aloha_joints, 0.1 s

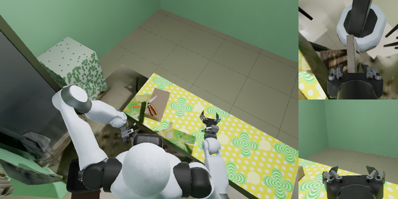R joints -88 58 44 121 40 -22 14, 493 -417 876, 94 -20 -28, -20 -98 3, 90. L joints 124 62 -50 -116 -9 -10 19, 292 125 728, -15 -24 -96, -37 91 -17, 59. Camera -102 -11 1965, 52 3 -85, 5 -100 0
[2.164, 1.074, -0.871, -2.023, -0.153, -0.167, 0.333, 0.66, -1.533, 1.004, 0.773, 2.116, 0.693, -0.392, 0.250, 1.00]

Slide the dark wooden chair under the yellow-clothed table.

[2.222, 1.078, -0.886, -1.970, -0.192, -0.301, 0.337, 0.66, -1.533, 1.004, 0.773, 2.116, 0.693, -0.392, 0.250, 1.00]
